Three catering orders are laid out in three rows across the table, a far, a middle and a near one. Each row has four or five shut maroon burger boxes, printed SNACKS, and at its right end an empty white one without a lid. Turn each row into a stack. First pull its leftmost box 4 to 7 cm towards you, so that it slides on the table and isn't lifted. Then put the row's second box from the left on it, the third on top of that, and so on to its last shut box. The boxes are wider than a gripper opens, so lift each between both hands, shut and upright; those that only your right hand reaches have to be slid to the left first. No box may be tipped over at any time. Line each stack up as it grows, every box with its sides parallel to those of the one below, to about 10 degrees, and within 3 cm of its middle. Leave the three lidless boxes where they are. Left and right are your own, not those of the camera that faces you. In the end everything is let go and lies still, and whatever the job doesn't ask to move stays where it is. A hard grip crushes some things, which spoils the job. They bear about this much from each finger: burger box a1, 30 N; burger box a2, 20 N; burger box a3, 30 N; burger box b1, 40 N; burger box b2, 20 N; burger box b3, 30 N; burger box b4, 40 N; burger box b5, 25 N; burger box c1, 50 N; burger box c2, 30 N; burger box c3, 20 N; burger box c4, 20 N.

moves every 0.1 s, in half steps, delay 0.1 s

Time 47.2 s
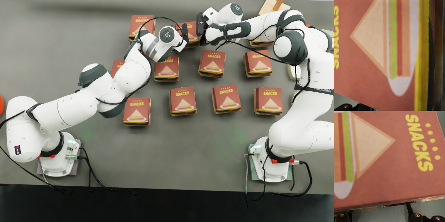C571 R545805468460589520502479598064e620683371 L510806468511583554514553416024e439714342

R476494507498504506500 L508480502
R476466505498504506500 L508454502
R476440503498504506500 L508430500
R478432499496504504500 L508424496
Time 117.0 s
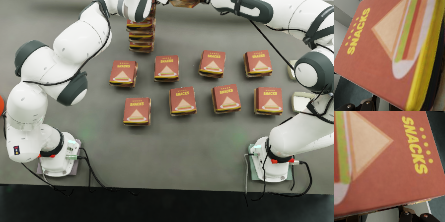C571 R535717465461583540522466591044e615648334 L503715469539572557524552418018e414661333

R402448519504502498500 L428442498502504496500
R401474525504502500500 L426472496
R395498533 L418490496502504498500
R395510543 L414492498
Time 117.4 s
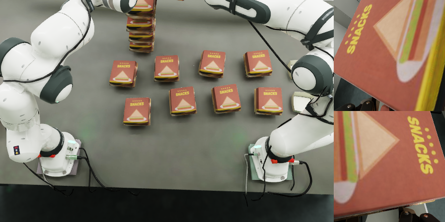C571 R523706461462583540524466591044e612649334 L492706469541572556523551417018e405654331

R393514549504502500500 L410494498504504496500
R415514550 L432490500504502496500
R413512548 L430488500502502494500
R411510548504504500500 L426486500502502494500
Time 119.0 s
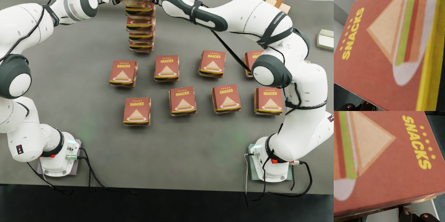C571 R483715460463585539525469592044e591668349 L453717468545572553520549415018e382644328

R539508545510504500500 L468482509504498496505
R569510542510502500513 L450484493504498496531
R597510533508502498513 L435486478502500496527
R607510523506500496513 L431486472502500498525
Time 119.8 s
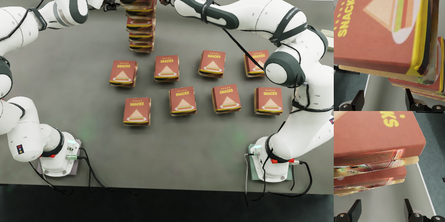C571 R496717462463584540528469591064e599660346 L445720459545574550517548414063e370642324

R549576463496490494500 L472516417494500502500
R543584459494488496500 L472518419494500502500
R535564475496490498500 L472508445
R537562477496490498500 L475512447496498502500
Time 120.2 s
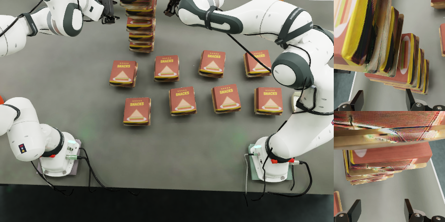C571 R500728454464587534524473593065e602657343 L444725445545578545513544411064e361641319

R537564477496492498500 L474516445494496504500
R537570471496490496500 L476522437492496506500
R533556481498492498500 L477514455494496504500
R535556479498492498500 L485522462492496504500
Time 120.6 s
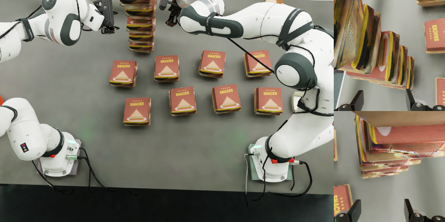C571 R502737447464589528520478595065e604655341 L444729435543580541510541409064e357640315

R539560475498492498500 L493532468490496506500
R543568469496490498500 L501544468486498508500
R539552481498492498500 L500532484490496506500
R543552479498492500500 L510540496490494508500
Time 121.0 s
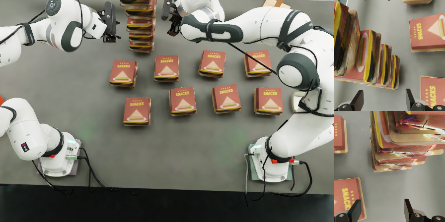C571 R504747440464590523517482597065e605654341 L446735426542584535506536407064e356640313

R547552477498492500500 L522552503488494508500
R551560469498490500500 L536568505484494510500
R547548481500492500500 L532556513486494508500
R547550479500492500500 L541558519486494508500
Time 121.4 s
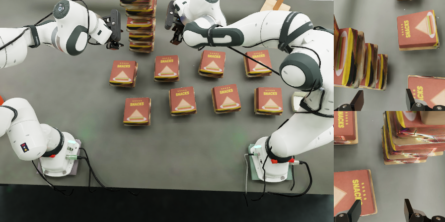C571 R507756433464591518514486598065e606654340 L449743421539587529503530405064e360640315

R547552475500494500500 L545560523486494508500
R549558469498492498500 L551566521484494508500
R543544481500494500500 L539552525488496508500
R545546479500492500500 L541556525488496508500
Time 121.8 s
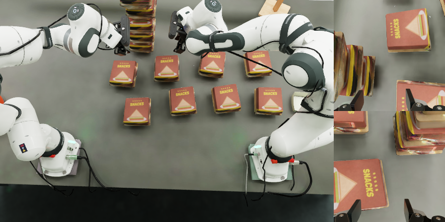C571 R511765425464592513512490599065e607653340 L455753418535591522502522403064e369641319

R545548477500492500500 L545560523486498508500
R549558469498492500500 L551568519484498510500
R541544481500494500500 L541554525490498508500
R540538485502494500500 L545558525490498508500
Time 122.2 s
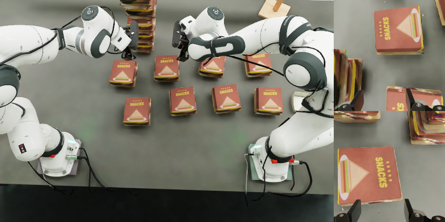C571 R515773418465593509509494599065e608653340 L461762415531594514500515401064e379642323

R536534489502494500500 L547564523486498508500
R536538487500494502500 L551570519484500508500
R532528495502494502500 L543558525488498506500
R526518505504496502500 L541556527490498506500
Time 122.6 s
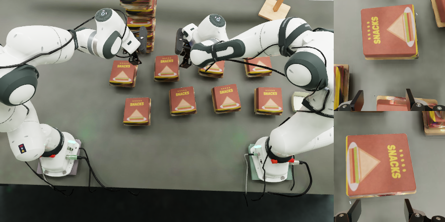C571 R519780412465594506507497600065e609653340 L468770413527596507498508400064e388646327

R518510516504496502500 L535552527490498506500
R514504518506496504500 L533548525490498504500
R513502520506496504500 L529542527492498504500
R513502522506496504500 L525536529492498502500
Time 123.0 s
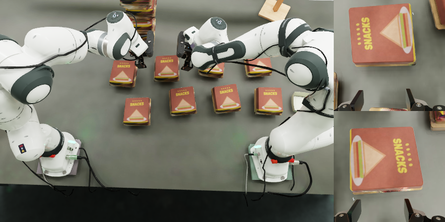C571 R520782410466594505506497600065e609653340 L473778411523597502497503400064e396649330

R513502522504496502500 L519532529494496502500
R513502524504498502500 L515526532494496500500
R511500524506498502500 L513524530496496500500
R511500524506498502500 L513522530496496500500
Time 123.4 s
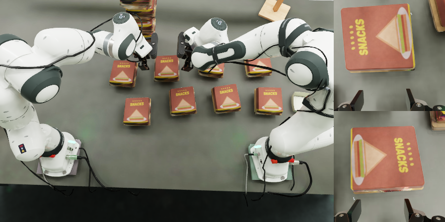C571 R521782410466594504506497600065e609652340 L476781410522598499496500400064e401652332

R511500524506498502500 L513522530494496500500
R511500524506498504500 L511522530494496500500
R511500522 L509518532496496500500
R508502516 L505516532
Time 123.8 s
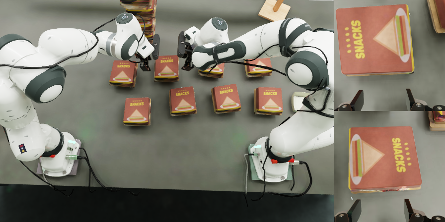C571 R521782412465593506506496600065e610652340 L477783410521598497495498400064e403653333

R502502508 L503512532498494498500
R496502500 L501510532498494498500
R492502498 L501508532498494498500
R494502498 L501508532498494498500
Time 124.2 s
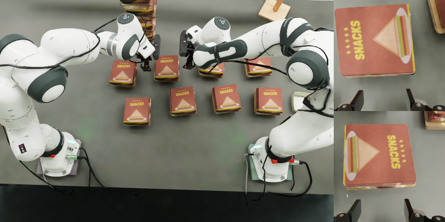C571 R523782413464593507505495600065e610652340 L478784410520598497496497400064e404654333

R496504500 L501508528
R498504502 L501508520
R500504502 L502504508
R500504502
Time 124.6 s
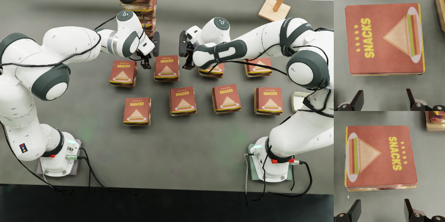C571 R522782413464593507505495600065e610652340 L478785414521598496498497400064e405655335

R498504502 L502498496
L500496496
L498496496
L498496496
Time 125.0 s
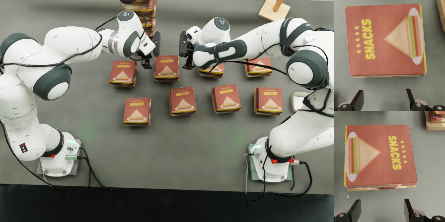C571 R522782413464593507505495600065e610653341 L478786414521598496498497400064e405656336

L498496496
L498496496
L498496496
L498496496
L498496496
R496516502 L496512496
R494534502 L494528496
R490564502 L494552496
R486588502500498498500 L492576498
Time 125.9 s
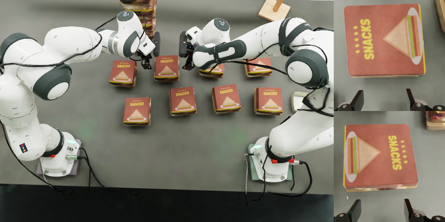C571 R522784413464593507506495600065e610654342 L478786413521598495498496400064e406656336

R486596504 L494586504
R482600506 L498596510
R480600511 L502600512
R484570510 L504576514
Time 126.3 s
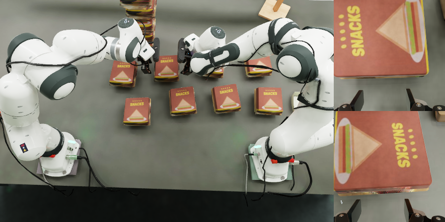C571 R520797412463593506505496600065e606660349 L477796411521598495497495400064e409660338

R480554511 L514562518
R476540511 L527548519
R472524509 L537534519
R470514507 L541526519
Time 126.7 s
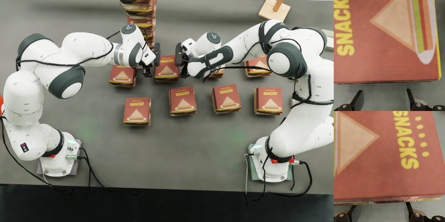C571 R517806413463593505505496600065e603666355 L478804411521598495497495400064e413664340

R476506507 L530520517
R486502506 L520518517
R488498504 L516512516
R490496502 L516508514
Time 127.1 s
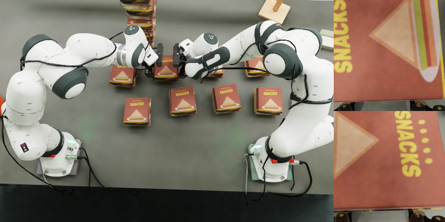C571 R515807413463593506504495600065e601668355 L481806412521598495496496400064e414665341

R490478502 L514490514
R492458502 L514470514
R492448500 L514460512
R494440496 L514450508
R496446492 L516458506
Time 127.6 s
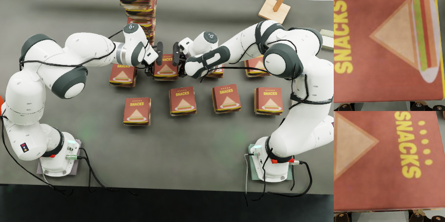C571 R515805415463593506504495600065e601667355 L481803413521598495496496400064e414665341

R496456490 L516470502
R496466486 L514484500
R494474484 L514492498502494502500
R494476484 L514496498502494504500
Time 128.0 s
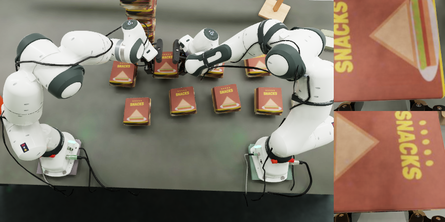C571 R515802415463593506504495600065e602665353 L481800414522597495496496400064e412663340

R494476484 L514496498502496504500
R494478484 L514496498
R494480486 L514494502
R494486488 L514494502
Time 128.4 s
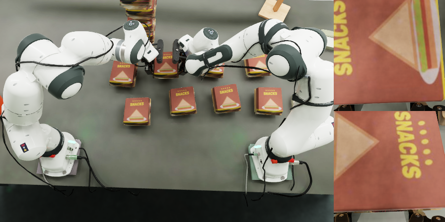C571 R515801415464593506503495600065e602665352 L481800413521598495497496400064e412663340

R492488490 L512494504
R492490490 L512494504
R492488490 L512494504
R492488490 L512494504
R492488490 L512494504
R492488490 L512494504
R492488490 L512494504
R492488490 L512494504
R492488490 L512494504
R492488490 L512494504
R486474490 L506480504
R482458488 L502466504
R468420487498508500500 L488426504502502498500
R456386483498510500500 L476392505502504498500
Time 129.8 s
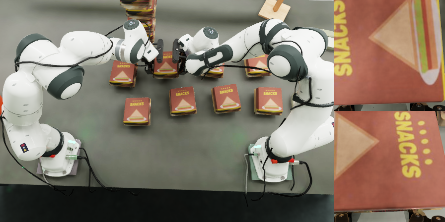C571 R515799415465593506504495600065e602663351 L481798413520598495496496400064e411662339

R433370478500510500500 L454376499502504498500
R415366476500510500500 L436372494502504498500
R399402473502508500500 L420408486
R389440473 L413444482
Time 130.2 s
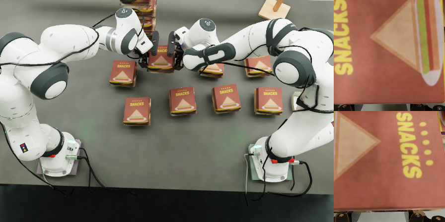C571 R508782413465593507509496600065e602657344 L474782414520598494492496400064e402654335

R389474479 L411474482502500498500
R387496483500504502500 L409494482
R386508491 L408500489
R382516497 L404500493506504498500
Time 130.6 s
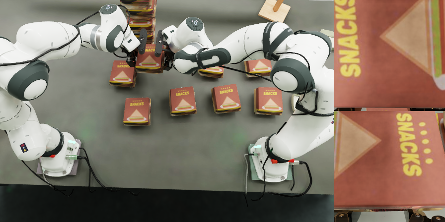C571 R494774408465593509510494599065e598657339 L460777411520598493493494400064e392648331

R404520505 L428496498506504498500
R404522507 L428494496506504496500
R400522507 L424492496506502496500
R390518503500504500500 L412492494506502496500
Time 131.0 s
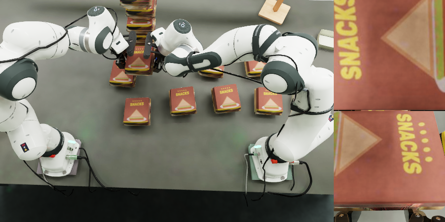C571 R482775405465593508511495599065e591661341 L448778409519598492492493401064e385645329

R406516505 L428492496506502496500
R404526505 L426500496506502496500
R402536507 L426510496508502496500
R408540509 L432514498508504498500
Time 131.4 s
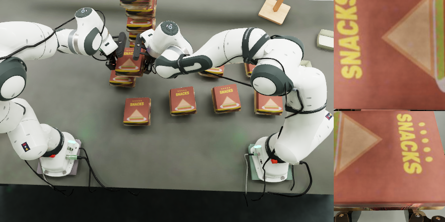C571 R470775403465593508511495599065e585666342 L437779407520598492492493401064e379643327

R418554510 L442526500508504498500
R432564514 L454534501506502498500
R450558515 L472530505506502498500
R467548519 L488524506
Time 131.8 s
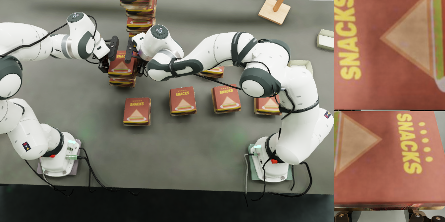C571 R461781402465593508511496599065e579673343 L428783406519598492490494401064e376643327

R483530520 L488516510
R497516520 L484512512
R527504519 L464500513
R556500516 L444488514
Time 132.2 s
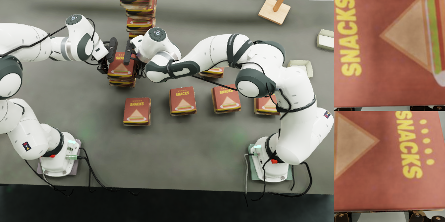C571 R460784402465593507511497599065e577676344 L426784406520598493490495401064e376643327

R564500514 L444486512
R590492508 L446462505502502498481
R604482501 L454440497502502498481
R616476497 L458420493502502498482
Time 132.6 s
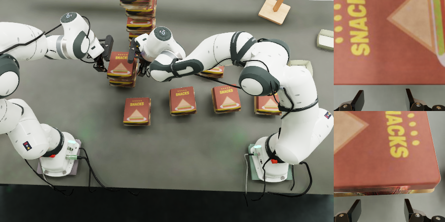C571 R465784405464593509513496599065e581673345 L421782408520598494490496401055e373642326

R626480497502500498500 L470406491502500496488
R630486496 L478400491502498496489
R632494496500502498500 L484400492500498498490
R602498495 L486428494
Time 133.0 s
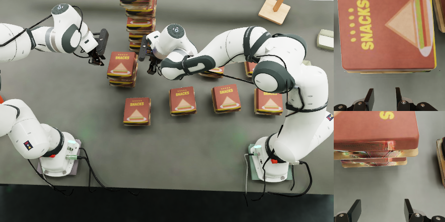C571 R479780406464593510514495599065e589665343 L419770408521598494489496401034e364641319

R600502497500502498500 L506446502502498498500
R600502497502502500500 L522460507
R610504501502504500500 L536466509504498498500
R596504499 L530474509
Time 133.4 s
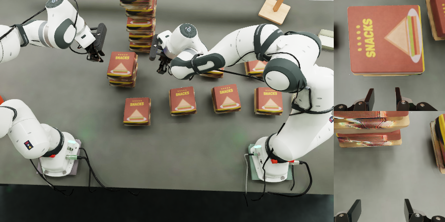C571 R491780407465593511515494599065e595659342 L421761407523597495489497401034e359640315

R602502501 L548482511504498496500
R604500501 L566490512504498494500
R612500503502504500500 L586496516506496492500
R596500503 L573502520504496494500
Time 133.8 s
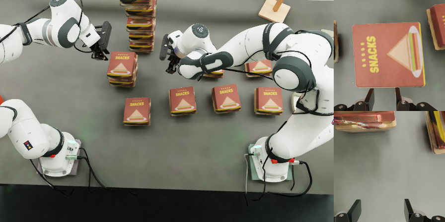C571 R503781408465593511516494599065e601656340 L429757407525597497489500401034e360640315

R600500501 L575508524504496494500
R602498501 L579512530506496494500
R610498503502504500500 L589512534506496492500
R596498503 L575512530506496494500
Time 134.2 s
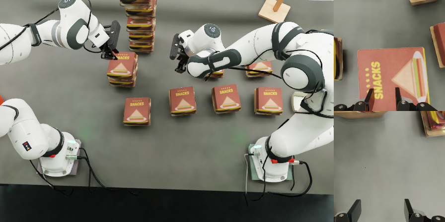C571 R515781409465593512517494598065e606653338 L441756408530595499489502401034e364640317

R600498505 L577514530506496494500
R602496505 L581512532506496494500
R610496507504502500500 L591512534506496492500
R596496505506504498500 L575512530506498494500
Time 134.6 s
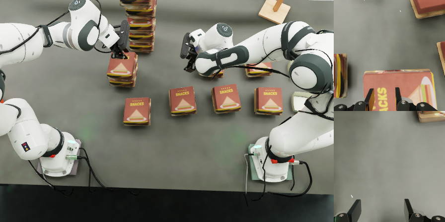C571 R527782410465593512518494598065e611650336 L453756409534594501490505401034e370641320

R600496505506504498500 L577518534506498496500
R602496503504504498500 L579522536508498498500
R610496505 L589524538510496496500
R596496505 L573522534508496498500
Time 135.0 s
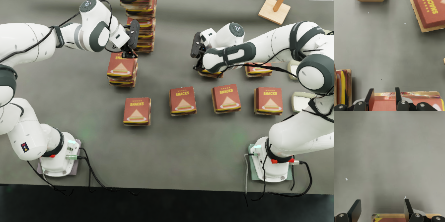C571 R539782412465593513519494598065e616648334 L465757410536593504490508401034e377642322

R598496505504504498500 L575530534508496500500
R600496503 L579536536508496502500
R608496505 L587540540510494502500
R594494503 L573538536508494502500
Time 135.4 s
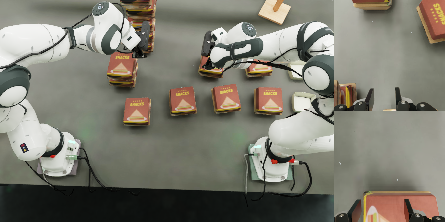C571 R551782414464592515521493598065e619646332 L476759412536593508490512401034e385644325

R596494501502504496500 L575542538508496502500
R598494501 L577544540510496504500
R606494501 L585544544512496504500
R592494497 L571540540510496504500
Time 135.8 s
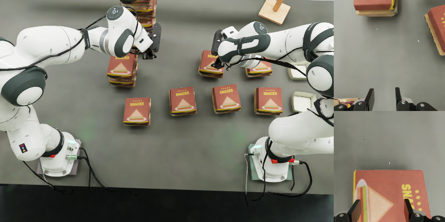C571 R563783416465592516522492597065e621645329 L487763414536593511490516402034e394648328

R590492498502504498500 L573544540512496506500
R586492498 L575546544512496506500
R590492498 L581546546514496506500
R578492498 L567542542512496506500
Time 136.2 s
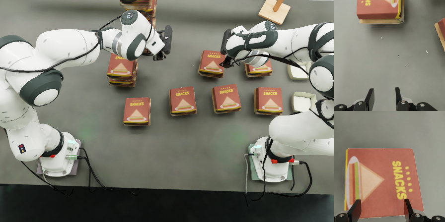C571 R574783418465592516523491597065e623644328 L499766416535592515491520402034e403653330

R564492496 L571544544512496506500
R548492495 L573546546514496508500
R540492493 L579548550514498508500
R536492491 L565544546514498506500
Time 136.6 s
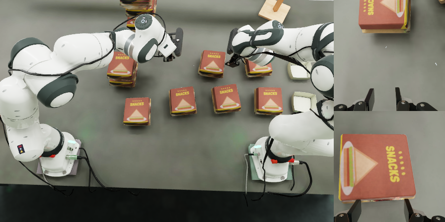C571 R581783419466592517523491597065e624644327 L510770418533592519491524403034e412659332

R532492491 L569546546514498506500
R528492489 L571548548514496508500
R524492489 L579548550514496508500
R524492489 L565544544512496508500
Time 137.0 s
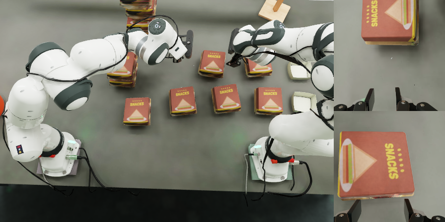C571 R582783419466592517523491597065e624644326 L522774421532592524491528405034e420667333

R524492489 L561546542512498508500
R522492491 L553544543510498508500
R514494494 L547542541510498508500
R506496496 L541538541510498508500
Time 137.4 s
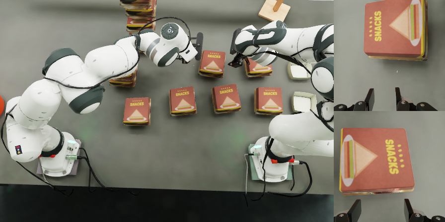C571 R584782418466593517523491597065e624643325 L532778423531591528491532406034e427676333

L533536537508496508500
L523534535508496506500
R496504502 L517532534506498506500
R496504502 L511530532506498506500
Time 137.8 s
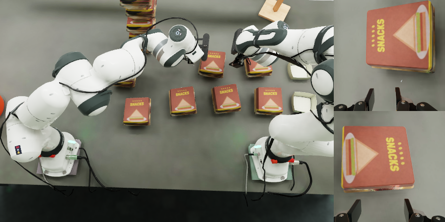C571 R585781417467593517523490597065e623643323 L539780424530590531491535407034e431682334

R496504502 L509528530506498506500
R496504502 L507528530506496506500
R496504502 L507528530506496506500
R496504502 L503528528504496506500
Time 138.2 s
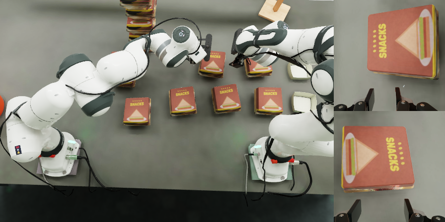C571 R585781417467593517523490597065e623643323 L542781425530590532491536407034e433685334

R496504502 L499528526504498506500
R496504502 L493526524504498506500
R496504502 L489524524504498506500
R496504504 L487524524502498506500
